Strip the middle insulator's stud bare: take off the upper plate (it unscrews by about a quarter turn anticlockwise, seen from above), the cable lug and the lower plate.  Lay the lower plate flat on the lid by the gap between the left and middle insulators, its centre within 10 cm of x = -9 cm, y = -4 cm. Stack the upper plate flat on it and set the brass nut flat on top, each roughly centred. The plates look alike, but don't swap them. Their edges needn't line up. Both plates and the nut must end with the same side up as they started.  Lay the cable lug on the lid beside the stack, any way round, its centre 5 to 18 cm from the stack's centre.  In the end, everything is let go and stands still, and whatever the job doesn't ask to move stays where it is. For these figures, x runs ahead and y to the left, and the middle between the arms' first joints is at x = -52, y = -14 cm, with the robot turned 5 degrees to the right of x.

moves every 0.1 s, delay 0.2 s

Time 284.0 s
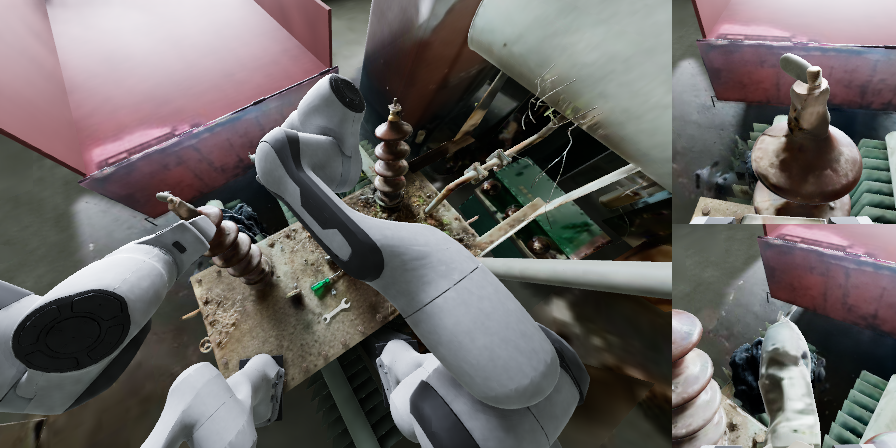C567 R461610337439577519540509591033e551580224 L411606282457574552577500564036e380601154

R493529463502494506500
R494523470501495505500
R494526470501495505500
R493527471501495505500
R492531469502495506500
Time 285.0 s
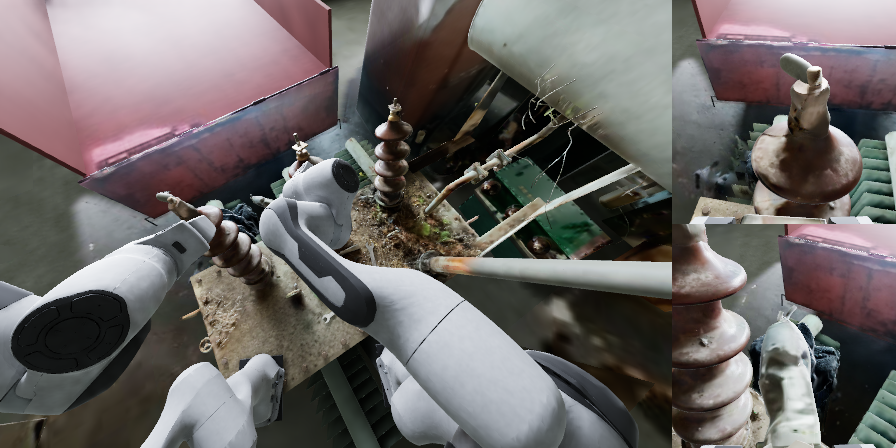C567 R458633319434572519534507594033e555577214 L411606282457574552577500564036e380601154

R492525476501496505500
R491527477502496505500
R490532476502496505500
R491524480502496505500
R489527483501496504500
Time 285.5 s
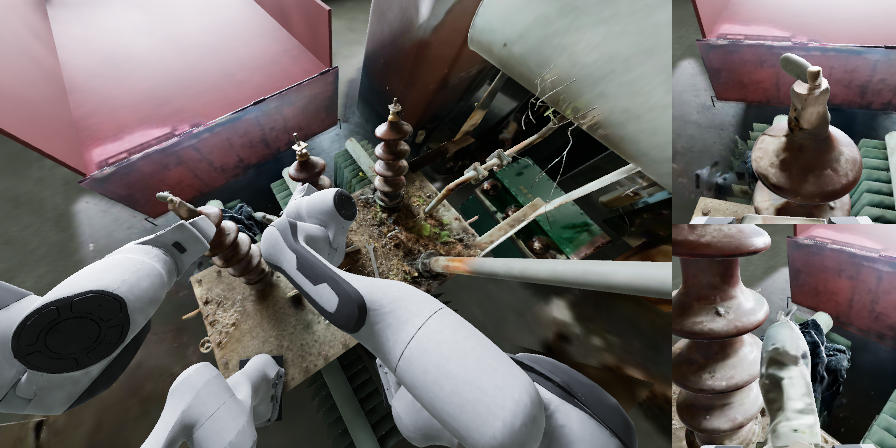C567 R456646312431570519532505595033e554577212 L411606282457574552577500564036e380601154

R486530485501496505500
R484536486502496505500
R484531491502497504500
R482535494501497504500
R480537496501497504500
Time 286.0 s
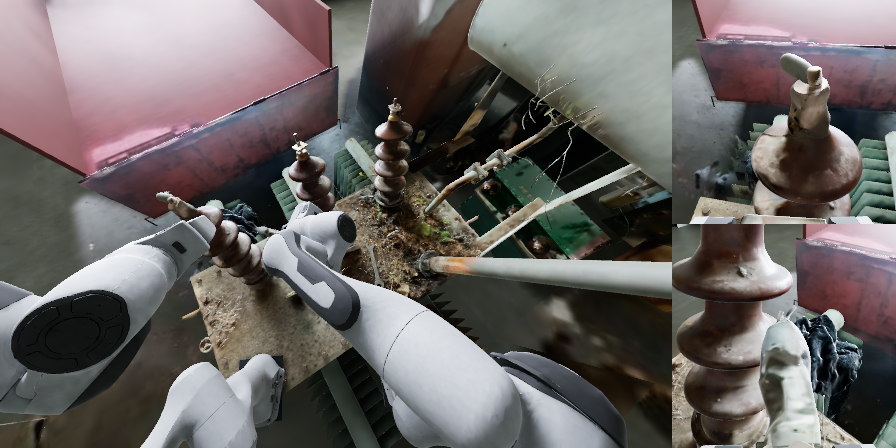C567 R456659305429568519529504596033e552577213 L411606282457574552577500564036e380601154

R478542496501497505500
R479533498501497504500
R477535500501497504500
R475535503501498505500
R472538506502498505500
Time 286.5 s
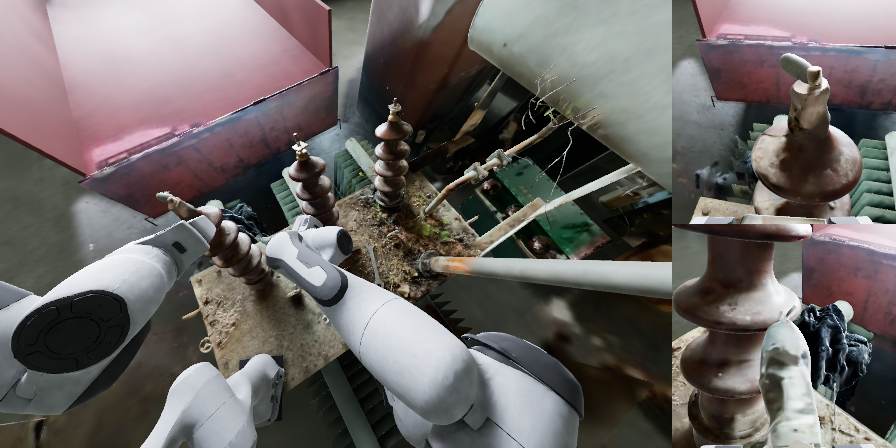C567 R454673302428567518527503596033e547579219 L411606282457574552577500564036e380601154

R473530508502498505500
R472533511502498505500
R470535513502498505500
R469540514502498505500
R471532513501499505500
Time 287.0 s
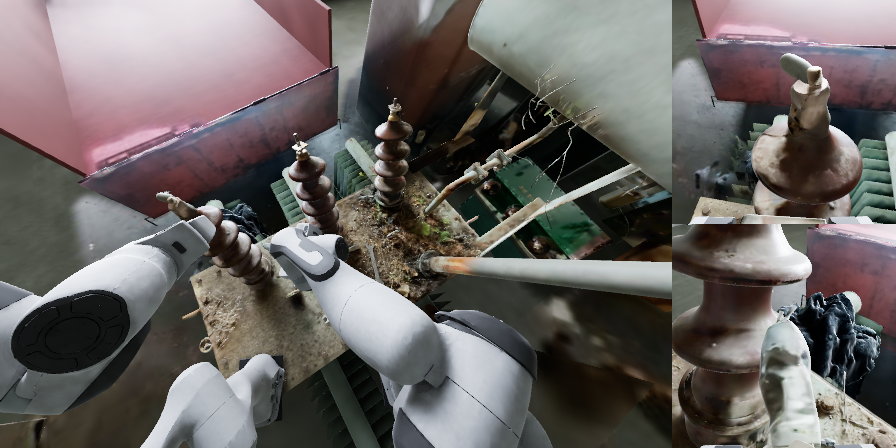C567 R452687302427566518525502597033e540583226 L411606282457574552577500564036e380601154

R469534515501499506500
R469535517501499507500
R467539518502499507500
R470531517502499507500
R470533518502499507500
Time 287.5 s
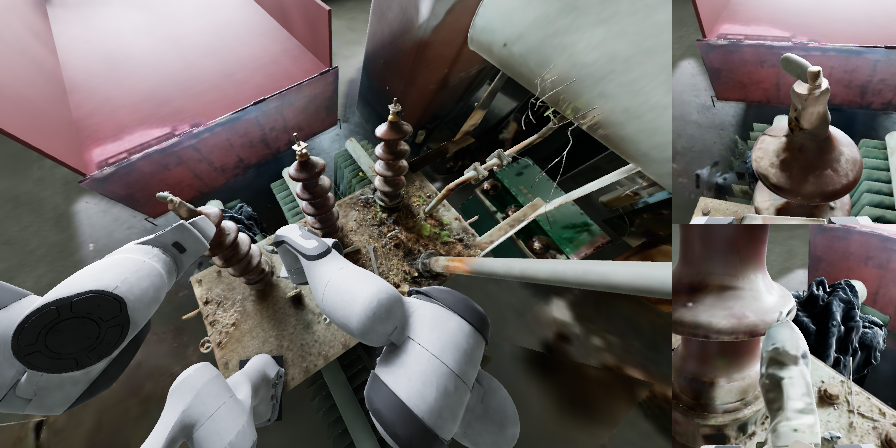C567 R448701303427566517524501597033e533589235 L411606282457574552577500564036e380601154

R469535519502499507500
R468539520502499507500
R471530518502499507500
R471533518503499507500
R471535518503500507500
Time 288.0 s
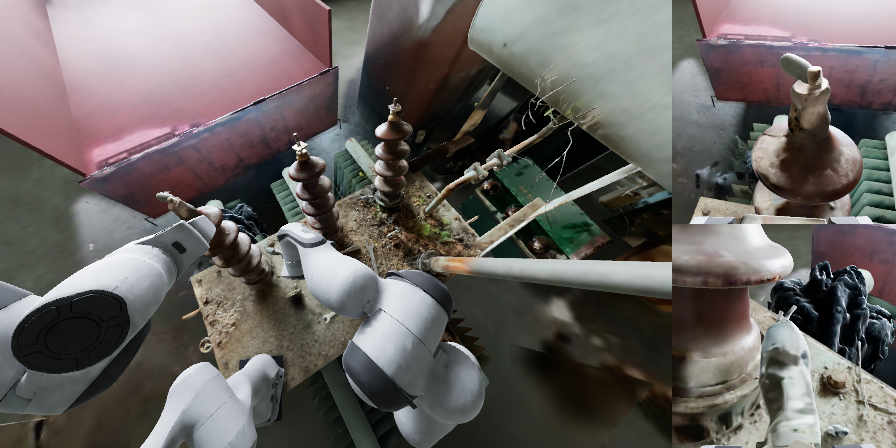C567 R445714306426566516522501598033e527596242 L411606282457574552577500564036e380601154

R473525516503500507500
R475523515503500507500
R477519514503500507500
R478518513503501507500
R479519512503501507500
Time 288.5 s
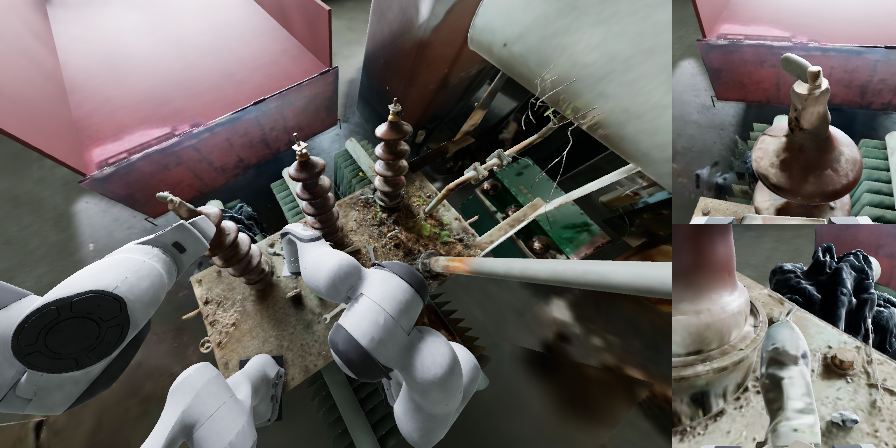C567 R442727308426565515521501598033e521605248 L411606282457574552577500564036e380601154

R480513511502501507500
R480513511502501506500
R480512511503501506500
R480511511503501506500
R480508511503500507500
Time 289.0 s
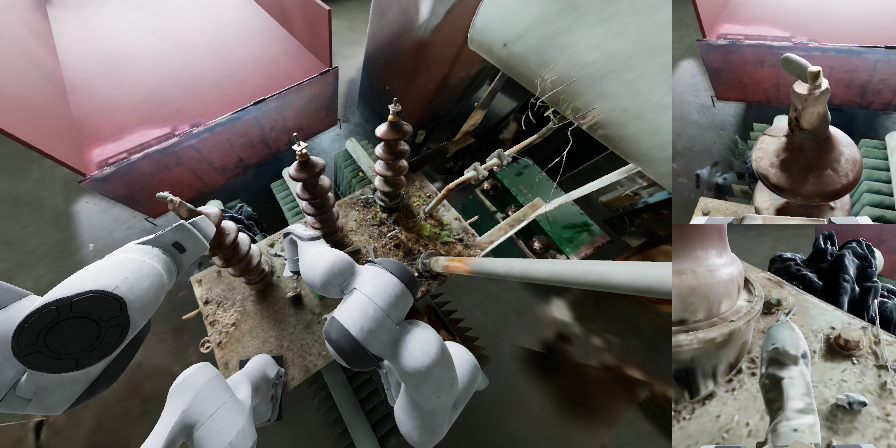C567 R442733308426565515521501598033e519609251 L411606282457574552577500564036e380601154

R481507511503500507500
R481507511503501507500
R481508511503501507500
R481509511503501506500
R481508511503501506500
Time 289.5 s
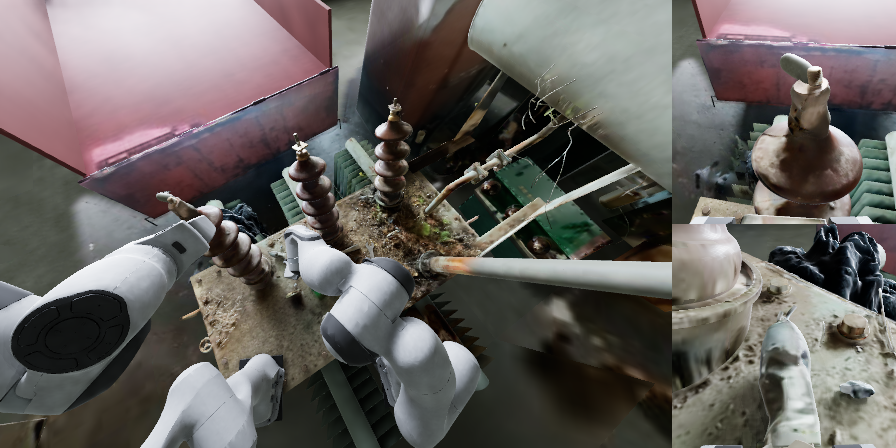C567 R442736308425565515521501598033e518611252 L411606282457574552577500564036e380601154

R482507510503501506500
R482507509502501506500
R483507509502501506500
R483507509502501505500
R483506509502501505500
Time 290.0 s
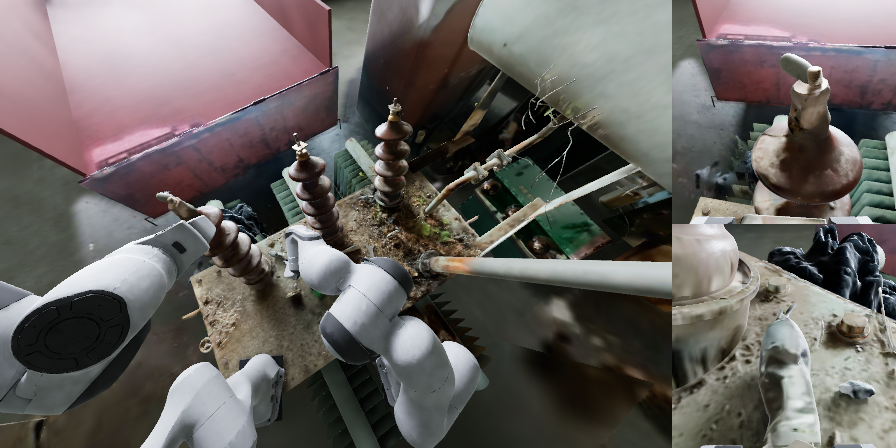C567 R441737309425564515521501598033e517612252 L411606282457574552577500564036e380601154

R483506509502501505500
R485506508502501505500
R489504507502500503500
R494502505
R498501502
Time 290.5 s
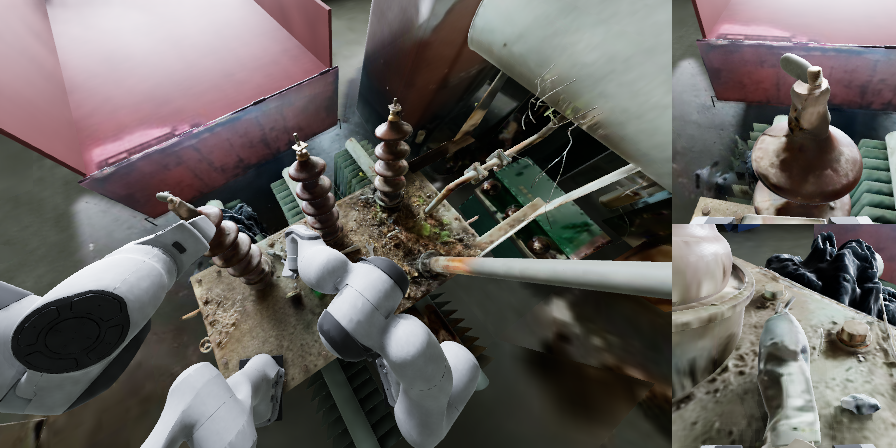C567 R438738310423561516521501598033e516614253 L411606282457574552577500564036e380601154

hold
R502501499
R503501499
R503501499
R503500499500500500515
R503500499500500500515
R502500499500500500512
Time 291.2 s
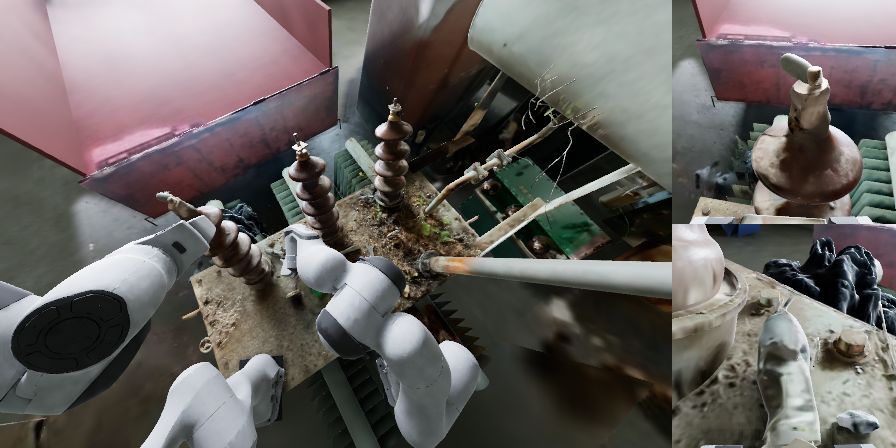C567 R437738311422560517521500598036e515615253 L411606282457574552577500564036e380601154

R501497499
R499494500
R499494500
R503481498
R507469497
R511457495
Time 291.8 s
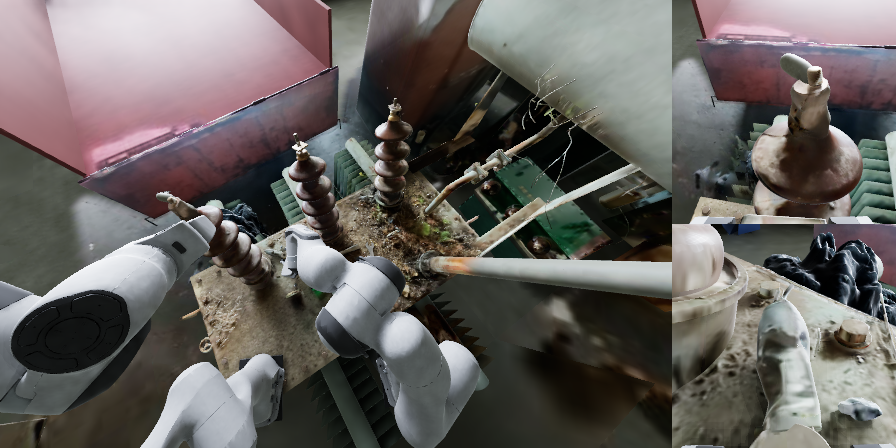C567 R437739311422560517521500598047e515615253 L411606282457574552577500564036e380601154

R516449492
R522440487498501498515
R526434483496501497515
R529426479496501497509
R530421475496501497500
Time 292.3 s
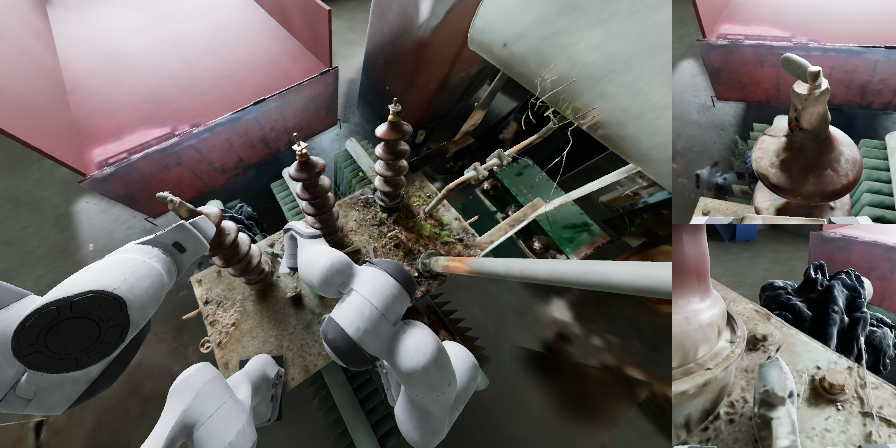C567 R438724312421559519522498597061e520606248 L411606282457574552577500564036e380601154

R532418473496501497500
R533418473496501496500
R534419476496501496500
R535421479496502496500
R537424486496503495500
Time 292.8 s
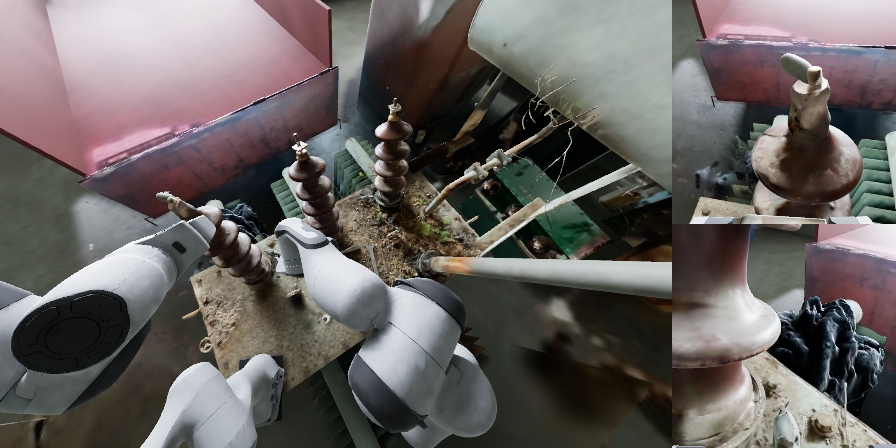C567 R444695307423560519524500597061e532590234 L411606282457574552577500564036e380601154

R539426491497504494500
R541429499496506493500
R542431505496507493500
R543435514496508493500
R544438520495508493500
